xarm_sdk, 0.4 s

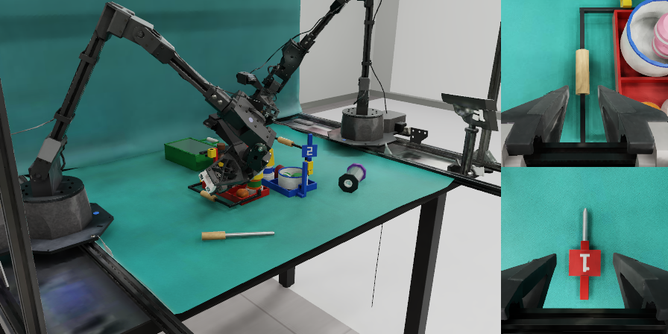R 237 -211 53, 14 55 -83, 97 -23 1, 53. L -63 125 44, 72 4 -70, 7 -100 2, 26. Camera -876 703 463, 72 -60 -35, -64 -77 0
right.set_servo_cartesian([237.1, -210.7, 52.8, 179.5, -34.3, 77.0])
right.set_gripper_position(685)
left.set_servo_cartesian([-62.9, 124.8, 43.5, 178.7, -45.9, 4.9])
left.set_gripper_position(334)

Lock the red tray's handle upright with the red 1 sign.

right.set_servo_cartesian([233.9, -212.3, 32.4, 180.7, -33.5, 75.8])
right.set_gripper_position(700)
left.set_servo_cartesian([-50.8, 129.4, 31.6, 180.4, -46.3, 3.9])
left.set_gripper_position(325)
